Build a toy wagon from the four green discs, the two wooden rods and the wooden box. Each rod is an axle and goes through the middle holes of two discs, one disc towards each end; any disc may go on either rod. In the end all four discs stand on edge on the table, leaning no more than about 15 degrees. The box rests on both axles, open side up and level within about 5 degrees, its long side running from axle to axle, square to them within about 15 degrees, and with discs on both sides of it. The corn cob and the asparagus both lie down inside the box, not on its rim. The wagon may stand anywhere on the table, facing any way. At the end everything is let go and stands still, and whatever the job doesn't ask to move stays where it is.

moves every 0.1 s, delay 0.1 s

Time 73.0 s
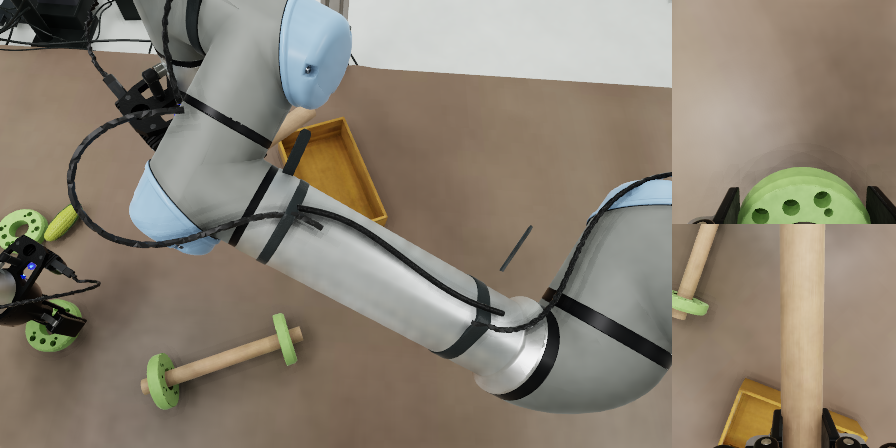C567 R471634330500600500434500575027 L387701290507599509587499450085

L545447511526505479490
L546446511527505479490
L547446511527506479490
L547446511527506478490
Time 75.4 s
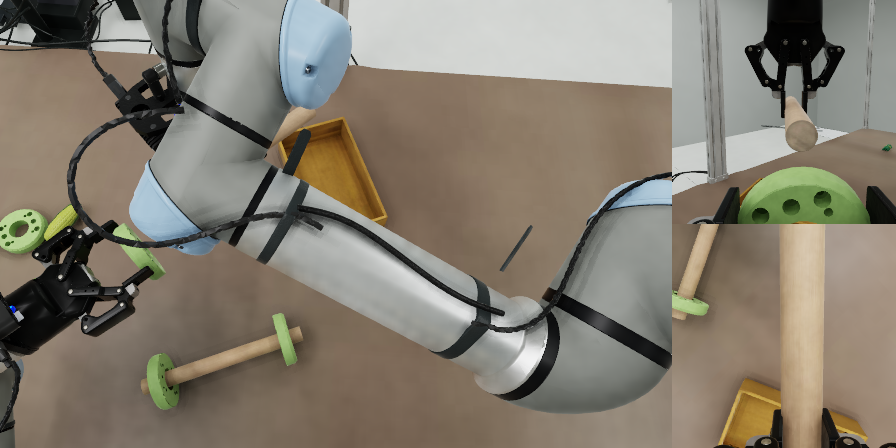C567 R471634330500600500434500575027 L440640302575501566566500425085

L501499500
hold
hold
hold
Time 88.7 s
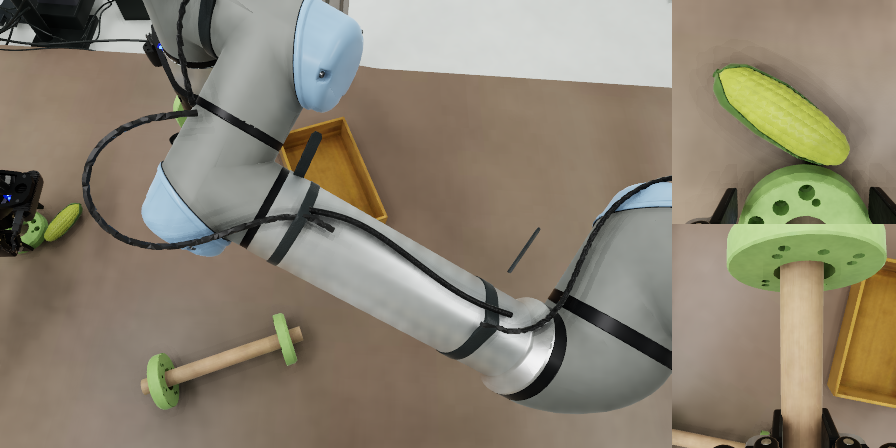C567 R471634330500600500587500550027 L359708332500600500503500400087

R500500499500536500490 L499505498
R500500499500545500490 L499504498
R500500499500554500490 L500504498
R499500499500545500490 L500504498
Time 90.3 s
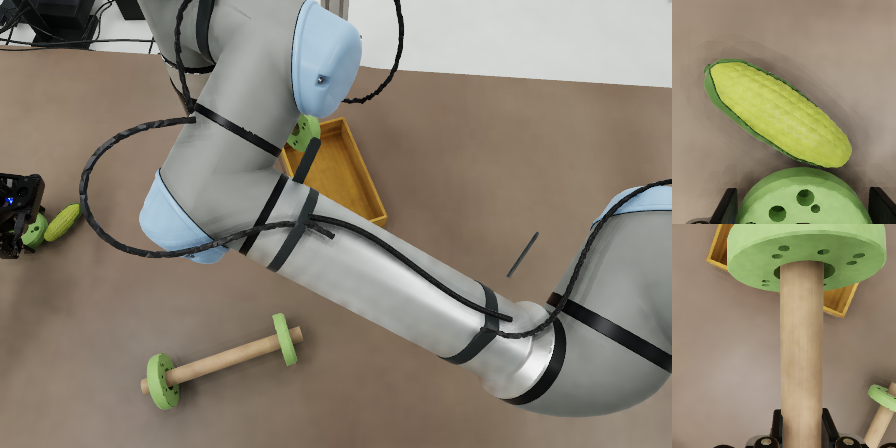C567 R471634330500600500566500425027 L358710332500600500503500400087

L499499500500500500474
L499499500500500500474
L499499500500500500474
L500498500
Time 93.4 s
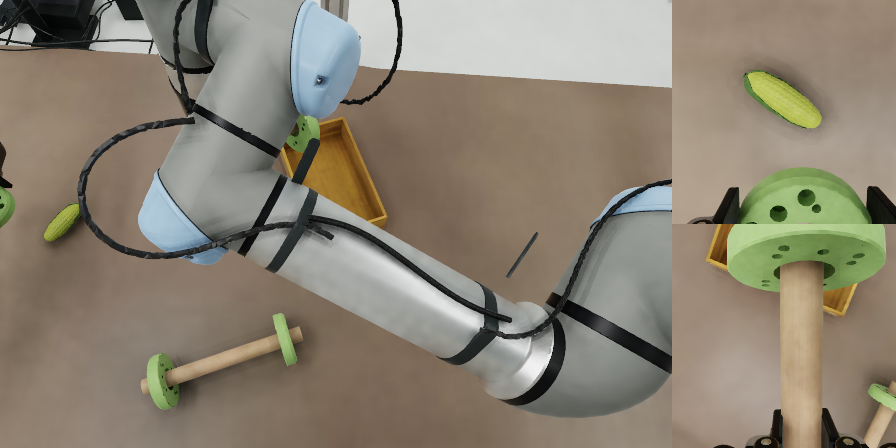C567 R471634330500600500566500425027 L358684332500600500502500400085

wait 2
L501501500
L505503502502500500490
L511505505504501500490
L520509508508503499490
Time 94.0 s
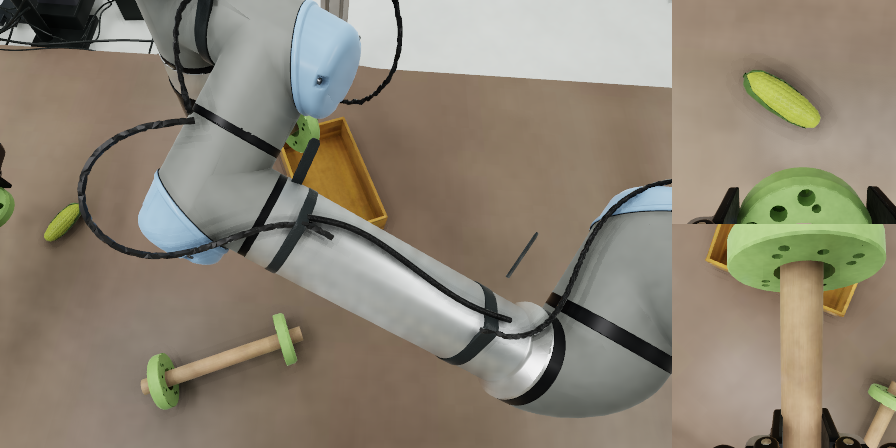C567 R471634330500600500566500425027 L358683332500600501503501400085

L530512510511504499490
L540513513515505497490
L550513514518505495490
L562512514522505492490
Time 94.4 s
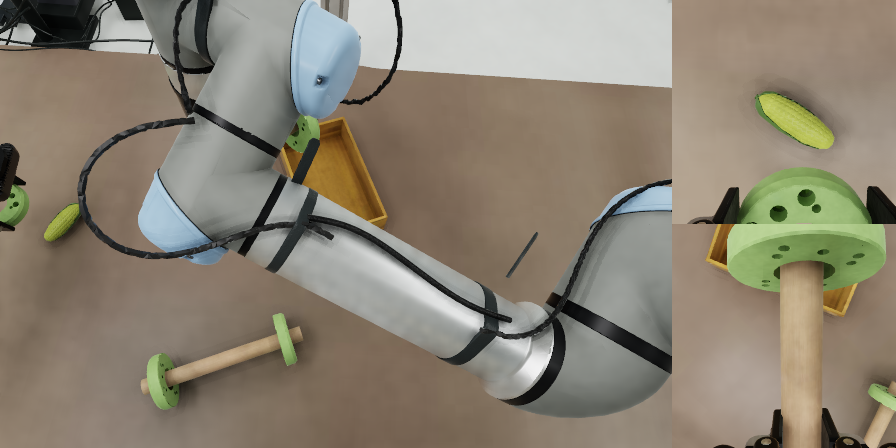C567 R471634330500600500566500425027 L365685335501600509500509400085

L573509512524505489490
L584504509526504485490
L593497504527503480490
L601489498527502475490
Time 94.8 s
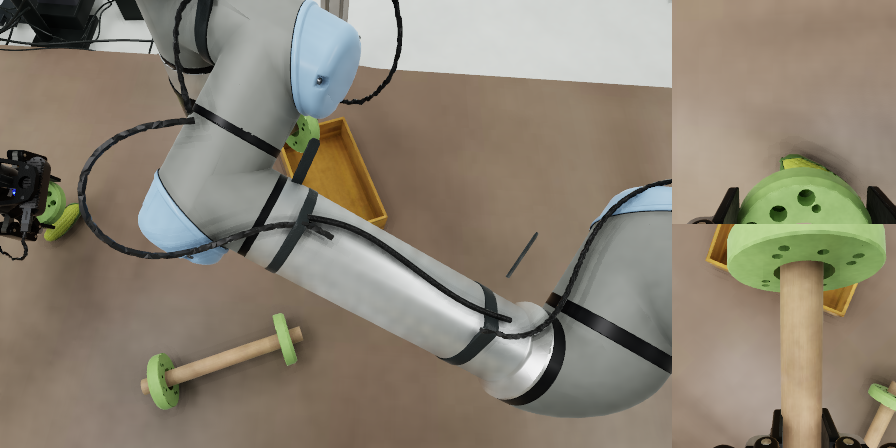C567 R471634330500600500566500425027 L381688338510596528497528404085

L606480490526500469490
L608470481525499464490
L606461473522497459490
L601452464519496455490
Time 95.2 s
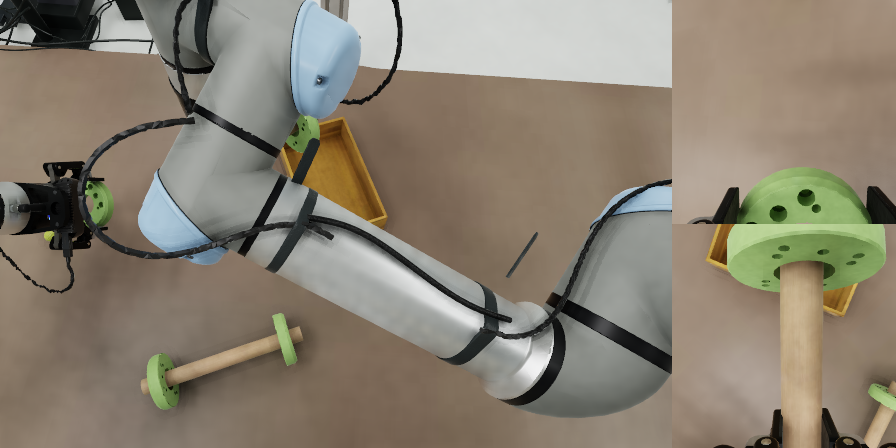C567 R471634330500600500566500425027 L405684337531582548506549413085

L593444457515495452490
L583438451511494449490
L570434448507493448490
L556432446503493447490
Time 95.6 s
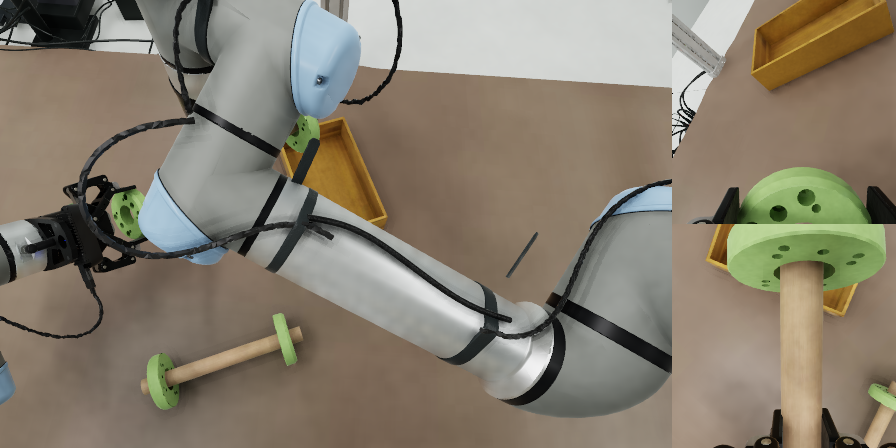C567 R471634330500600500566500425027 L428671327556557559529554421085

L542433447500493448490
L530436449497494449490
L518441453494494452490
L509447458493495456490
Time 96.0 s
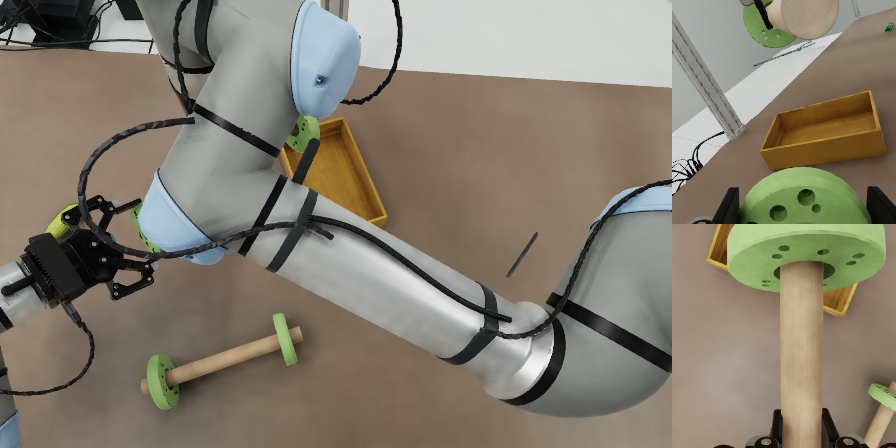C567 R471634330500600500566500425027 L440655315571529564553537424085

L502455463492496461490
L497463469492497467490
L495471476493497473490
L495480483495498480490
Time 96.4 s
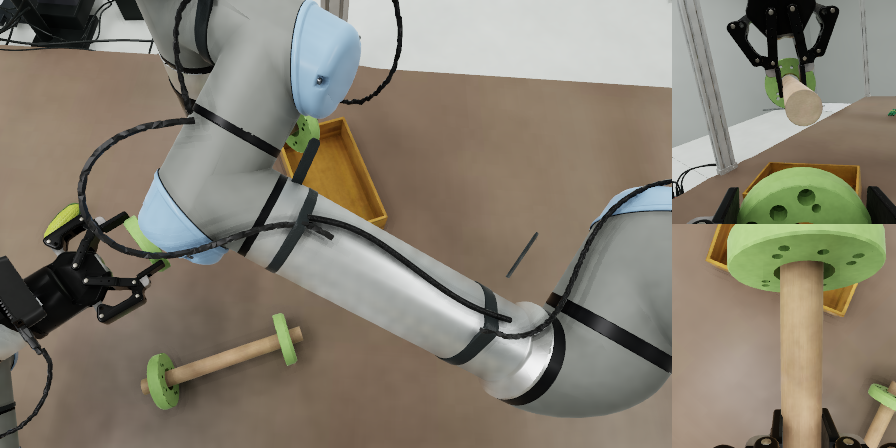C567 R471634330500600500566500425027 L441644306575508565564512424085

L497488489496499487490
L498493493498499493490
L499498496499500496490
L500500498
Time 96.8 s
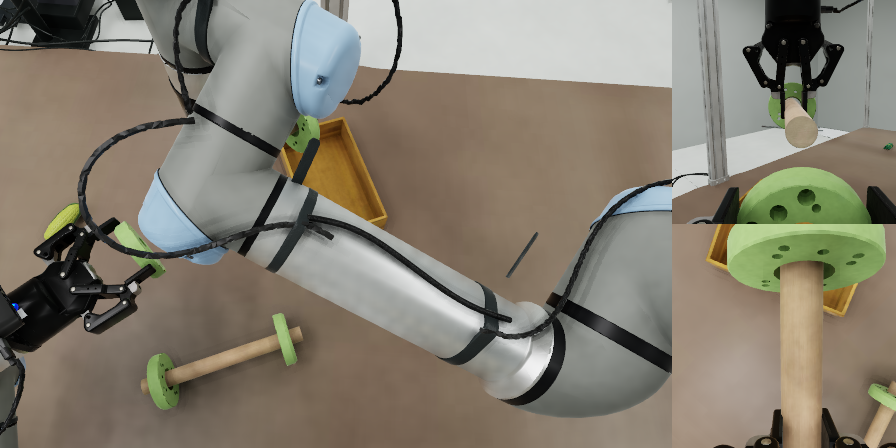C567 R471634330500600500566500425027 L440640303575501566566501425085

hold
hold
hold
hold
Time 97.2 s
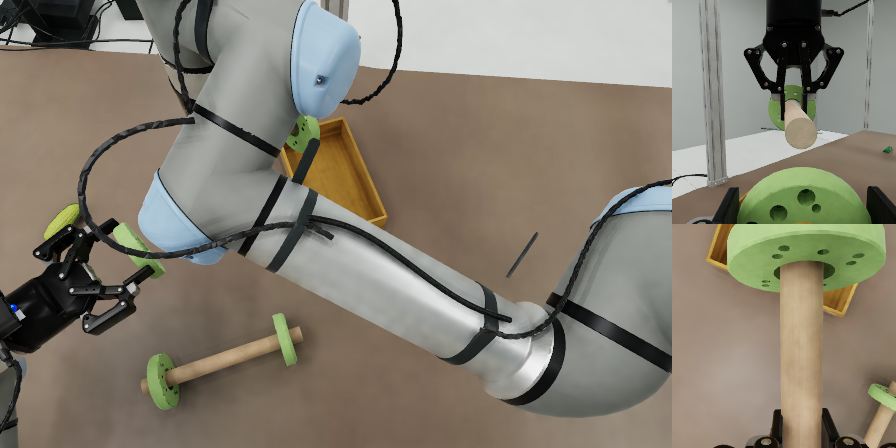C567 R471634330500600500566500425027 L440639303575500566566500425085

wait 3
L503483503
L506467506
L512452511
L516443516
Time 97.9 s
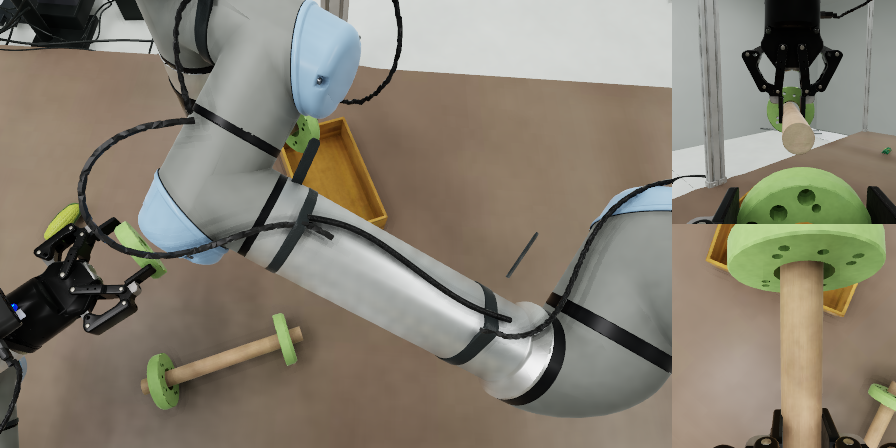C567 R471634330500600500566500425027 L441637303575500566566500425085

L513454514
L509467510
L505479506
L503488503
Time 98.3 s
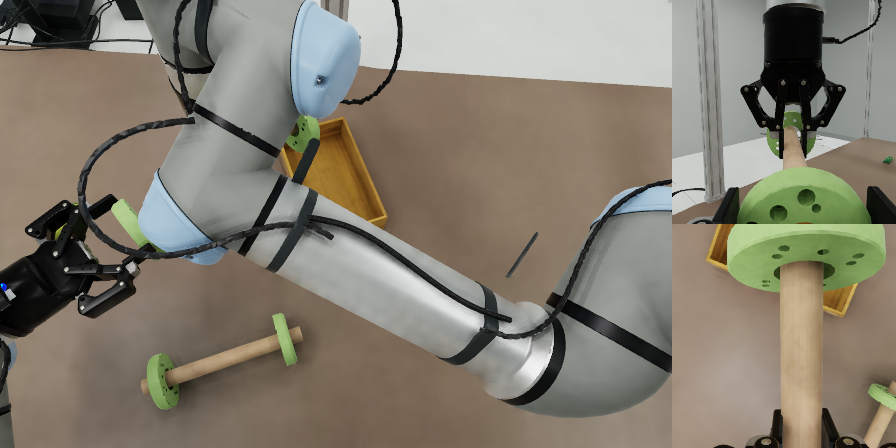C567 R471634330500600500566500425027 L444627306575500566566500425085

L501493502
L501496501
L500497501
hold
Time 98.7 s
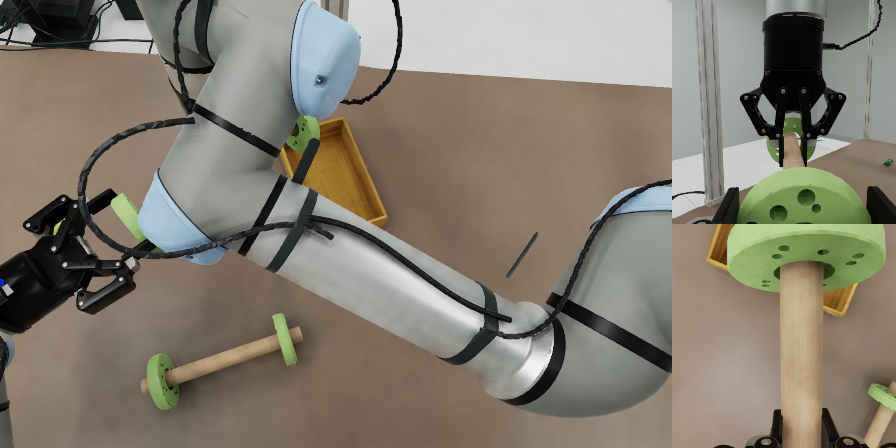C567 R471634330500600500566500425027 L445624306575500566566500425085

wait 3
L500501500
L501501501
L502501502
L503501502
L503502503
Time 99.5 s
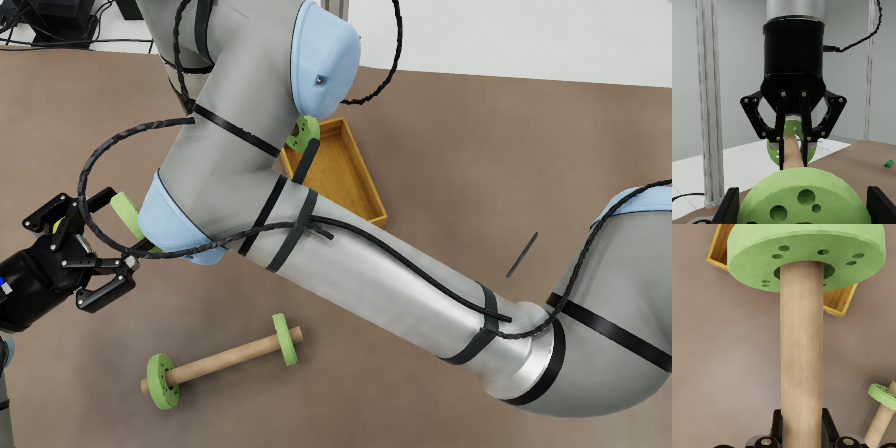C567 R471634330500600500566500425027 L445624307575499566566500425085

L503502503
L503502503
L503502503
L503502503
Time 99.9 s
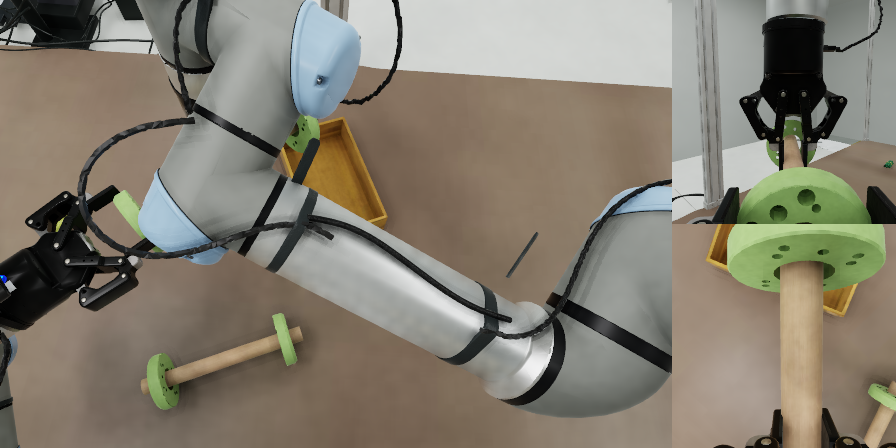C567 R471634330500600500566500425027 L446624307575499566566500425085

L503502503
L503502503
L503502503
L502501503
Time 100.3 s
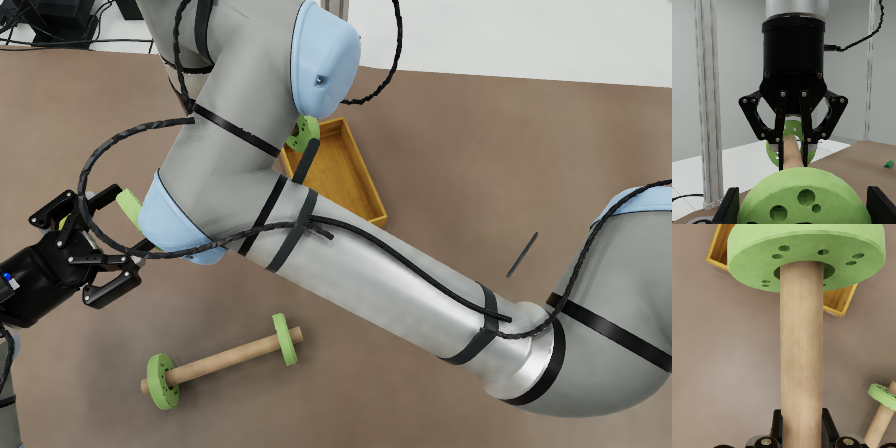C567 R471634330500600500566500425027 L447624308575499566566500425085

L501501502
L501501502
hold
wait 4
L504501503499500501490
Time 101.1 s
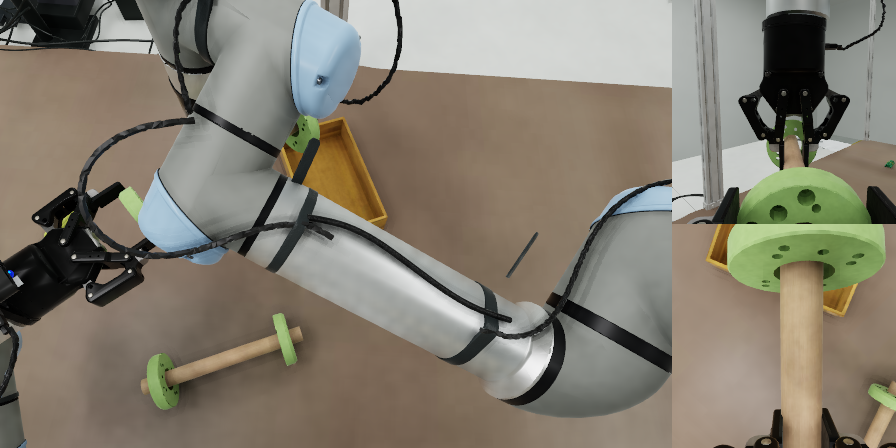C567 R471634330500600500566500425027 L447624309575500566566500425085

L508501507
L511501510
L514500512
L514500512
L513500512
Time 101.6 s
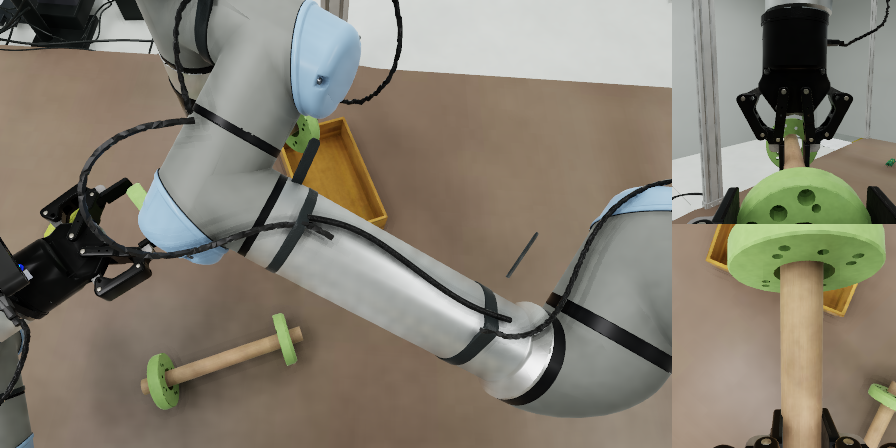C567 R471634330500600500566500425027 L450625311575501566566500425085

L511500510
L508500508
L506500505
L504500503
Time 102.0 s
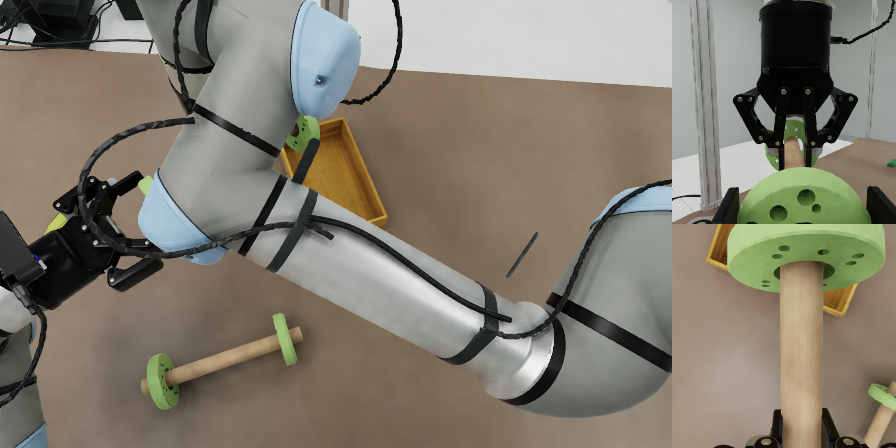C567 R471634330500600500566500425027 L452625313575501566566500425085

L502500502500500500514
hold
hold
hold
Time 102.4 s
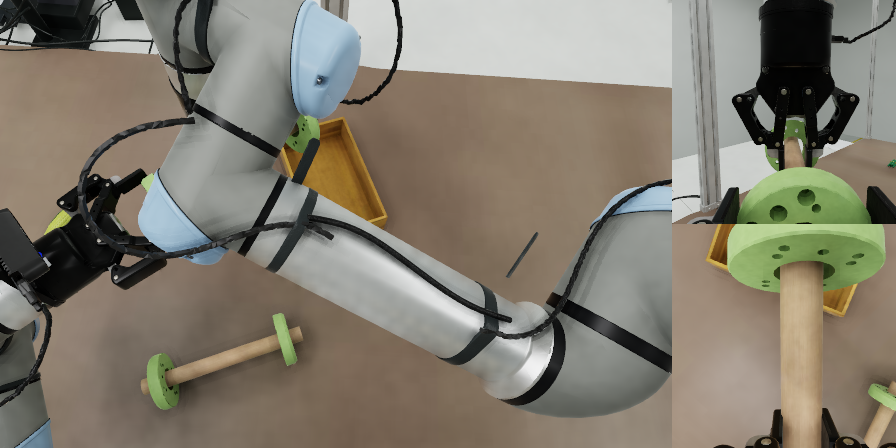C567 R471634330500600500566500425027 L453625314575501566566500425085

hold
hold
L497496497
L494492494
L482480489500500500480
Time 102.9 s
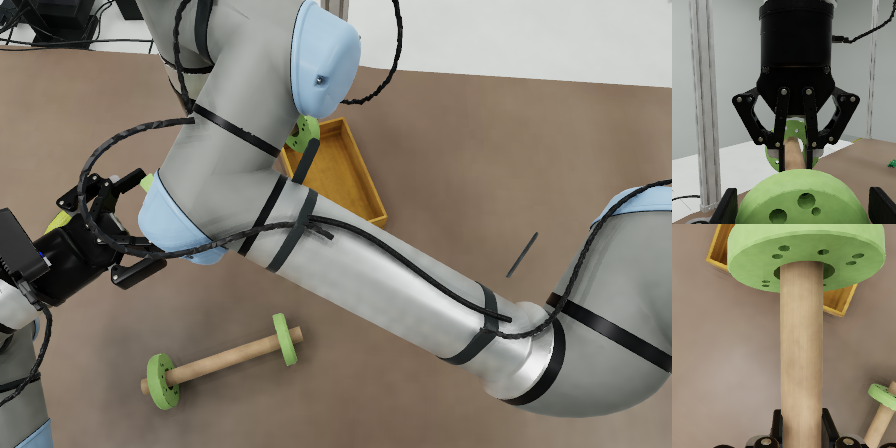C567 R471634330500600500566500425027 L453625314575501566566500425087

L471469485500500499480
L460461489500500499480
L452456494
L447454502500500500487
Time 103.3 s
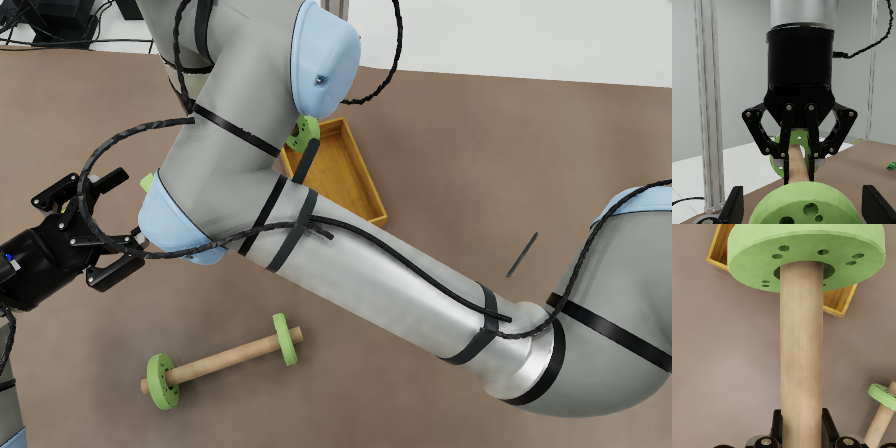C567 R471634330500600500566500425027 L447619311575501566566500425074

L444454507
L452461508
L461469508
L474479505
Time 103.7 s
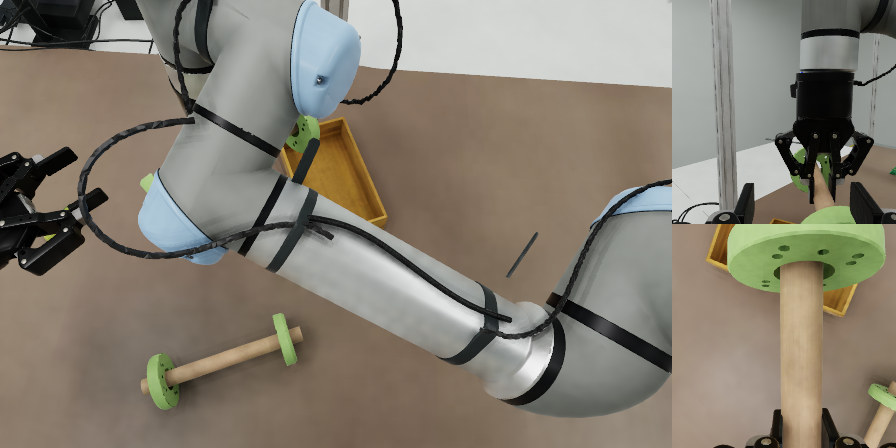C567 R471634330500600500566500425027 L435608313575501566566500425067

L484487503
L492493501
L496496500
L498497500
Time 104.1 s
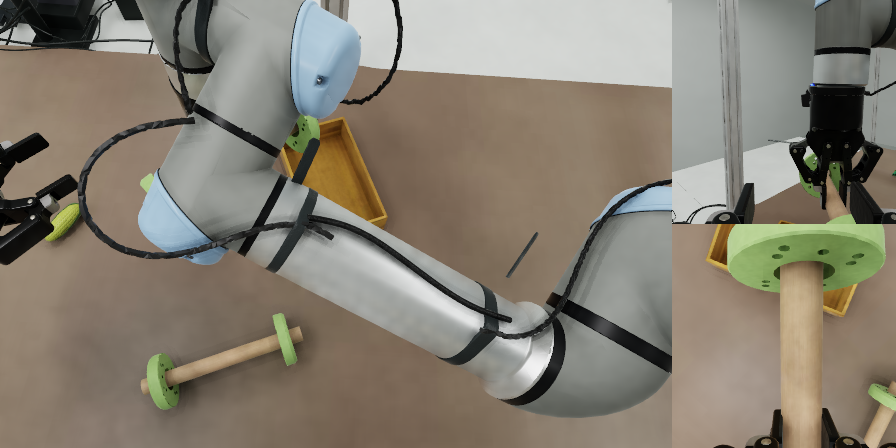C567 R471634330500600500566500425027 L430605314575501566566500425067

L499498500
hold
hold
hold
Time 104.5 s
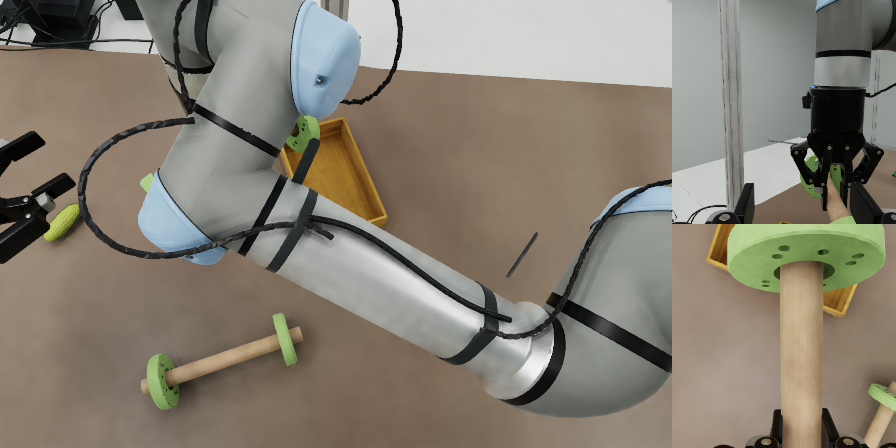C567 R471634330500600500566500425027 L429604314575501566566500425067

L501504501500500501500
L503513505499499504500
L504527511497499510500
L504546519495499516500
L502565527492499523500
L497583535488498529500
L490599540484497534500
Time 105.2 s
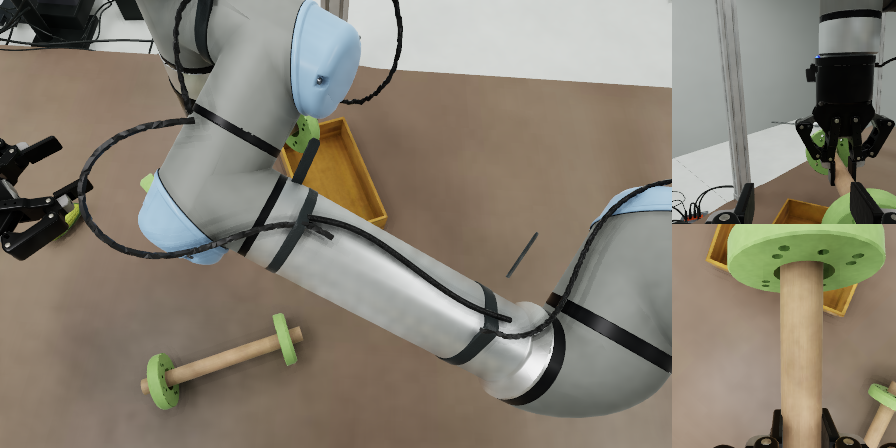C567 R471634330500600500566500425027 L430613318574512567567505425067

L479612544480496537500
L465621545476495539500
L468595535480495530500
L457597533477494531500
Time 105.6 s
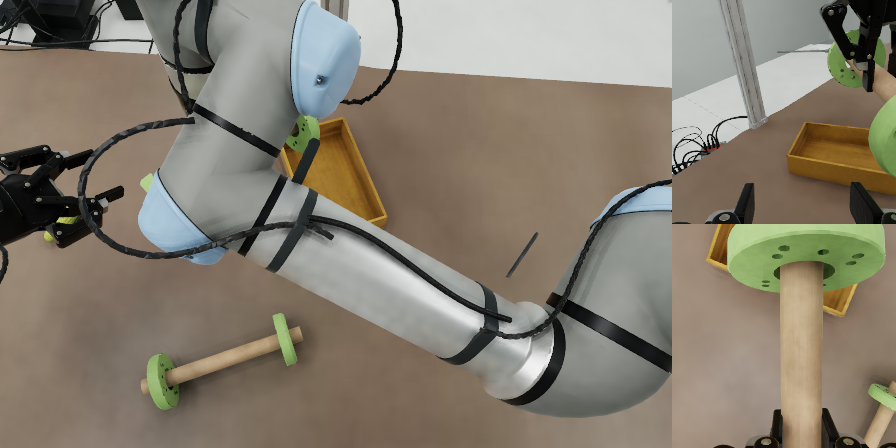C567 R471634330500600500566500425027 L427638328564542564566514426067

L446597530474492531500
L432602527469490532500
L419603522465487532500
L434578515472489525500
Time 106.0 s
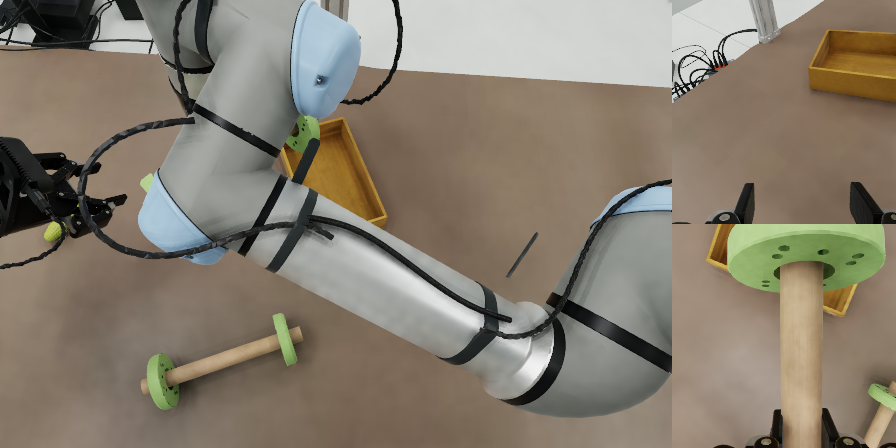C567 R471634330500600500566500425027 L415662335545569556566516427067

L429571508470487523500
L427562502469486521500
L423558497467483519500
L422551492466481518500
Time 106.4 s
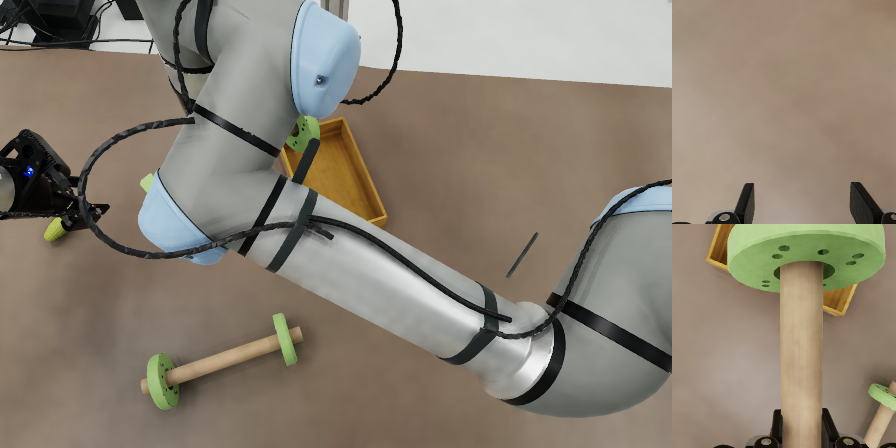C567 R471634330500600500566500425027 L398680338523589539571512430067

L426542488467480515500
L435532486470481512500
L445523485474482509500
L458516487479485507500
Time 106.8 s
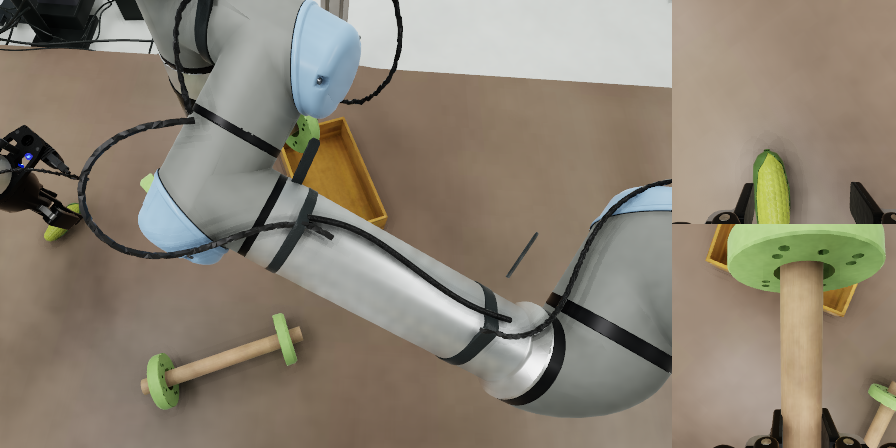C567 R471634330500600500566500425027 L380691336506599516580505440067

L470510490484489505500
L481506494490493503500
L489503496494496502500
L494502498497498501500
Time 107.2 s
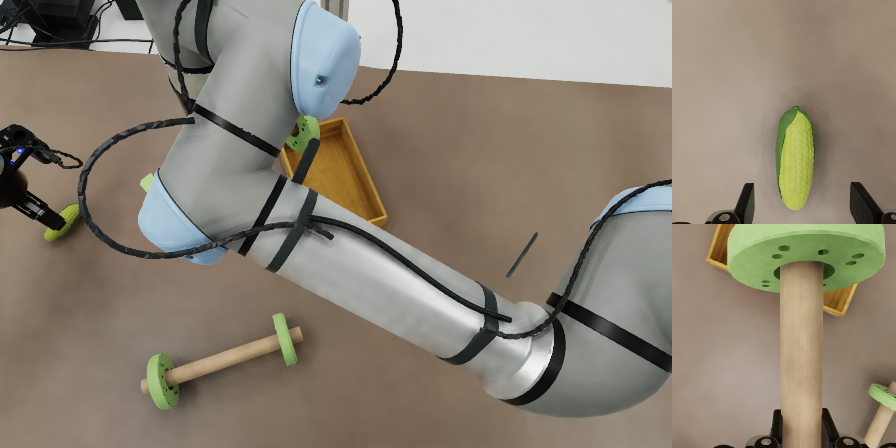C567 R471634330500600500566500425027 L372694333500600502585501448067

L497501499
hold
hold
hold
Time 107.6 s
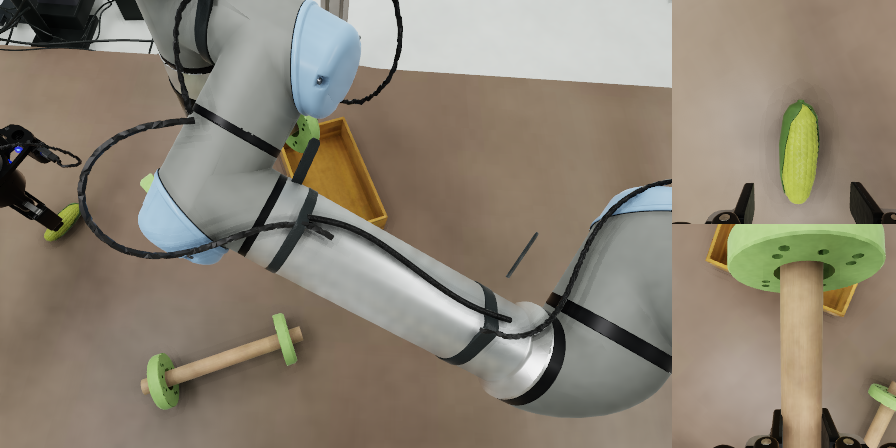C567 R471634330500600500566500425027 L371694333500600500586500449067

hold
R497507499500501500490
R488525496500505500490
R475552490500510499490
R462584481500515499490
R452611470500520498490
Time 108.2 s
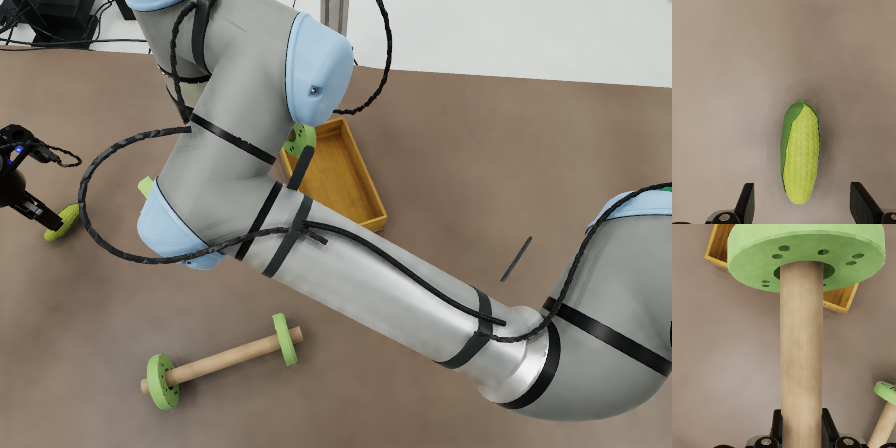C567 R468638329500600500564500423027 L370694333500600500586500449067

R460593473500517499490
R457603463500519499490
R457608454501520500490
R466587461501516500490
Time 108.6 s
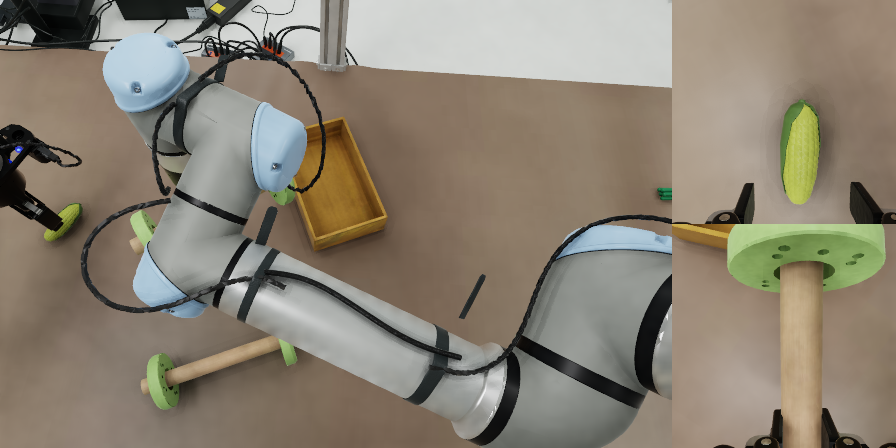C567 R458663323501600500551499414027 L370694333500600500586500449067

R468590455501517500490
R472582455500515500490
R478568460500513500490
R484548470500509500490
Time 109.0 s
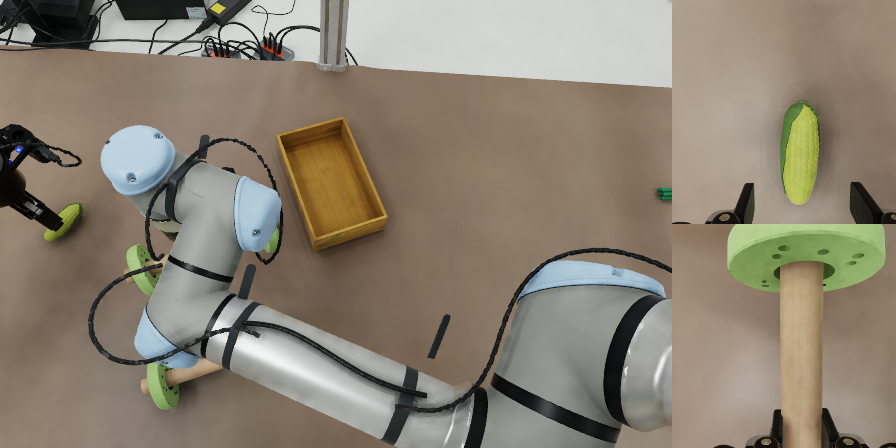C567 R451685313501600500538500408027 L370694333500600500586500449067

R490529480500505500490
R493515488
R496507493
R497503496
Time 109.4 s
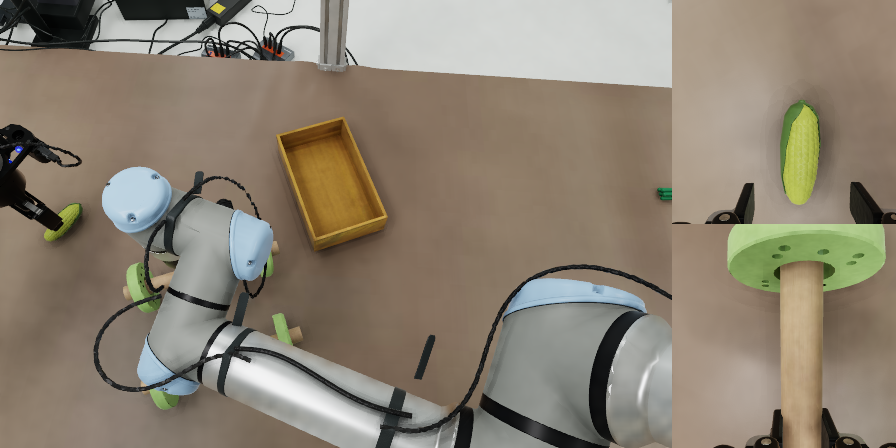C567 R448694308502600500533500406027 L370694333500600500586500449067

R497501497
R498500498
R498500499
hold
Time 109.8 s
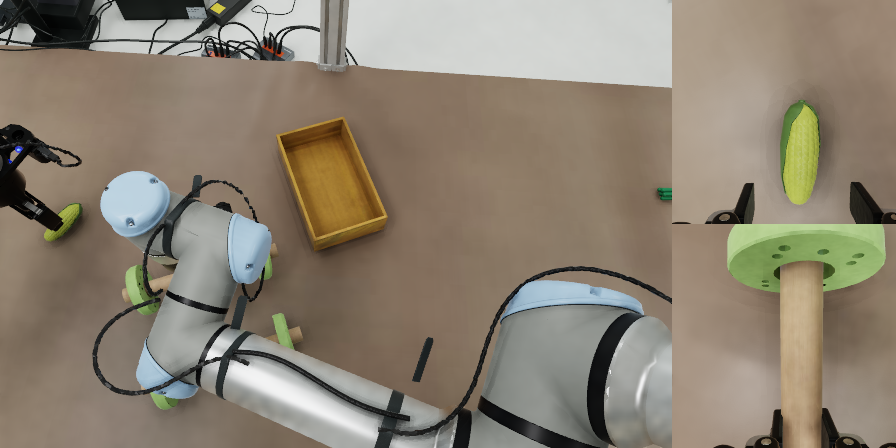C567 R447694307502600500533500406027 L370694333500600500586500449067

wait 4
R501504501
R501508500
R501511500
R500512500
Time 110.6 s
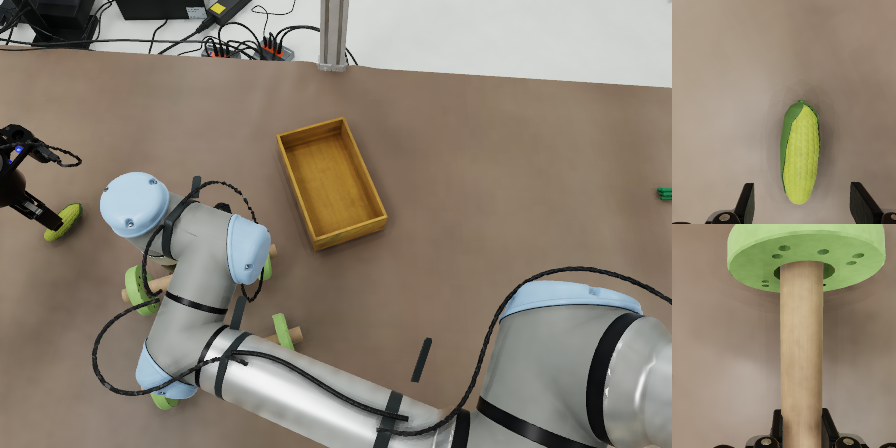C567 R447695307502600500533500406027 L370694333500600500586500449067

R500511500
R500510500
R500507500
R500505500
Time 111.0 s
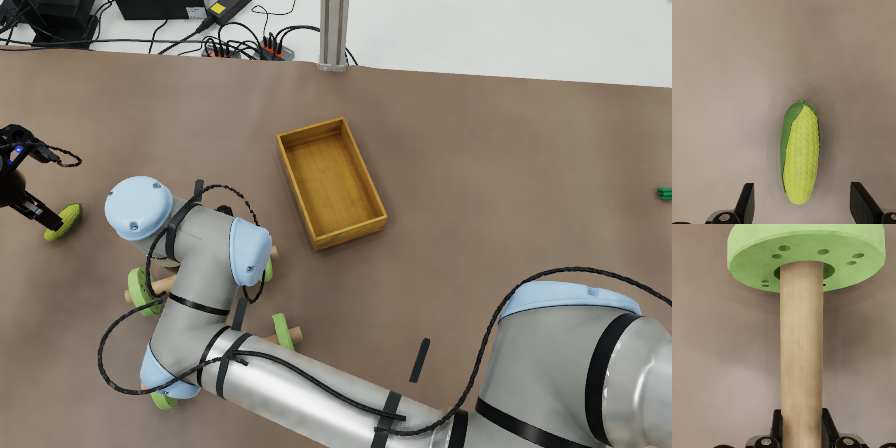C567 R447698307502600500533500406027 L370694333500600500586500449067

R500503499500501500523
R500502499500501500523
R500501499500500500523
R500501499500500500523
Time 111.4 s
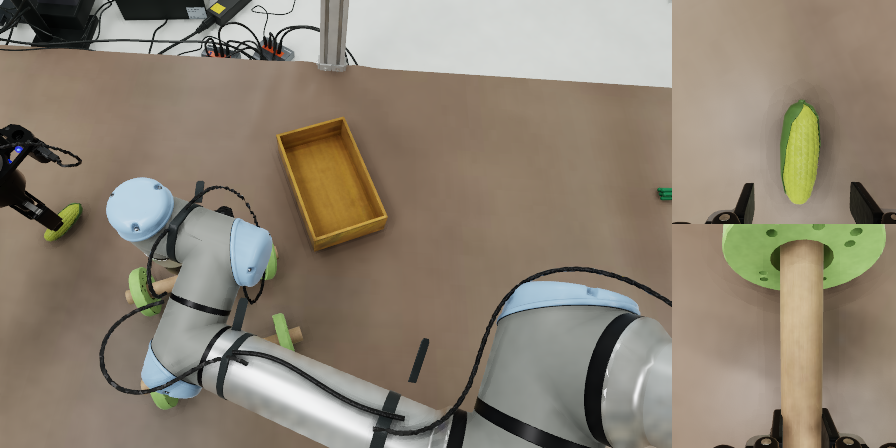C567 R447698307501600500533500405030 L370694333500600500586500449067

R500501500500500500516
hold
R500480500500500500496
R500458500
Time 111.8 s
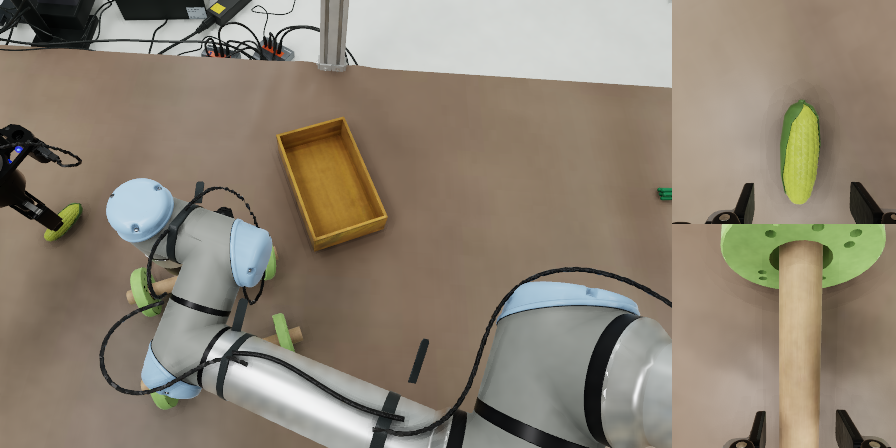C567 R447699307501600500532500405050 L370694333500600500586500449067

R500437500500500500495
R502423501
R503438501
R503456501
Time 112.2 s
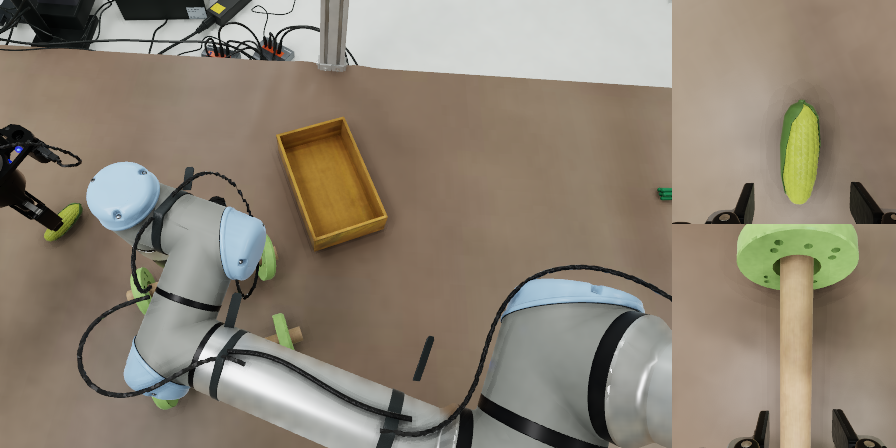C567 R446686307501600500533500405045 L370694333500600500586500449067

R503474501
R503487501
R503494502
R502497502
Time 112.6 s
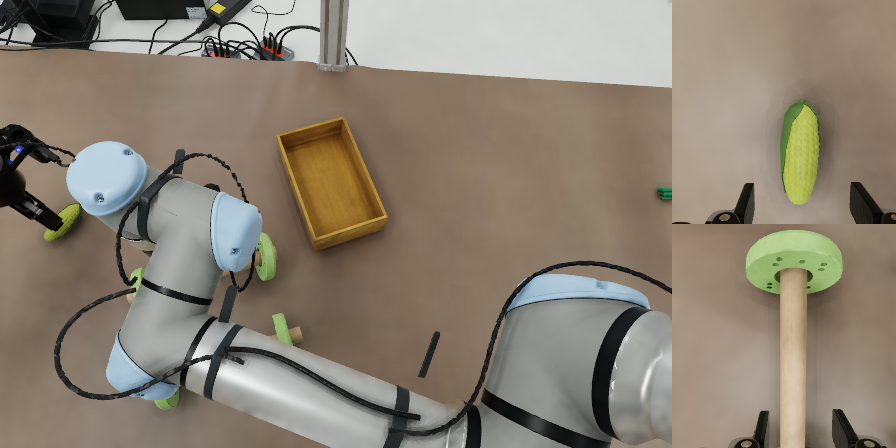C567 R446678307501600500533500405045 L370694333500600500586500449067

R502499502
hold
hold
hold
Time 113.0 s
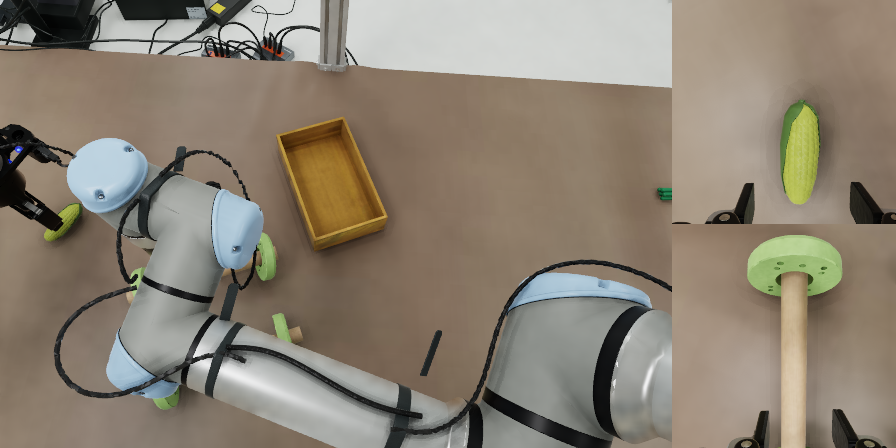C567 R447677307501600500532500405045 L370694333500600500586500449067

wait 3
R500501500500501500500
R502501501500504501500
R505502502499508501500
R509503504499514502500
R512502507498519504500
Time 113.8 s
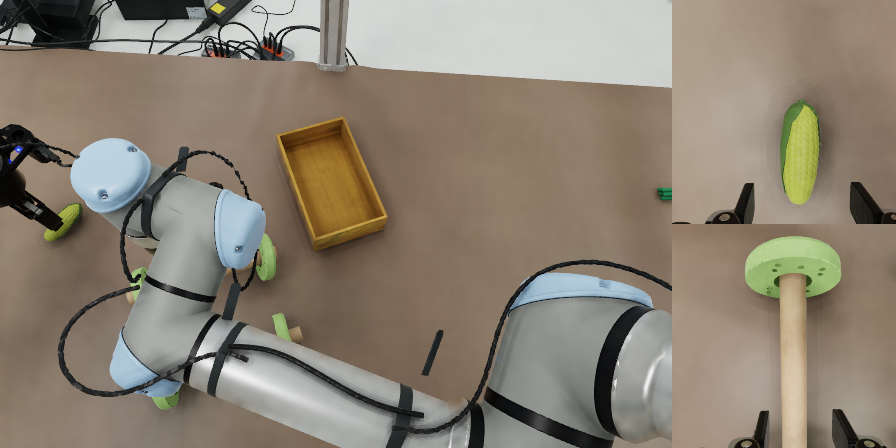C567 R448678307501600500530500405045 L370694333500600500586500449067

R515502509498525505500
R519503511497530506500
R522503512496534506500
R525502513495538506500
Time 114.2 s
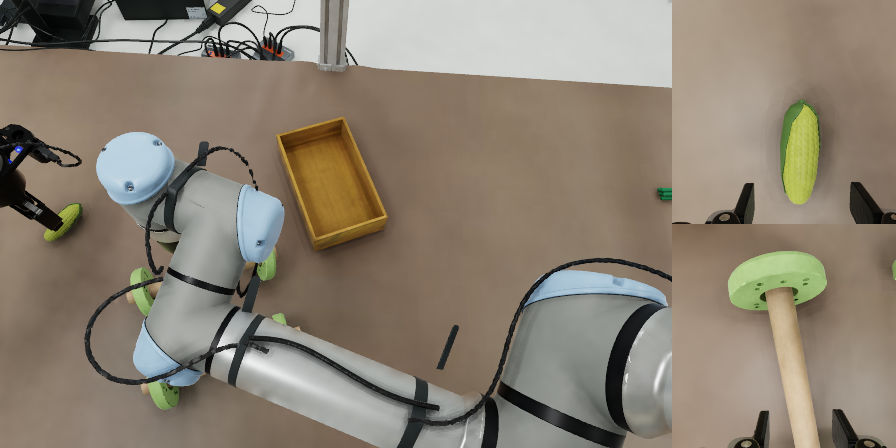C567 R451679309497600499511499401045 L370694333500600500586500449067

R527501514495541507500
R530500514494543507500
R531499514493545507500
R533498514492546507500
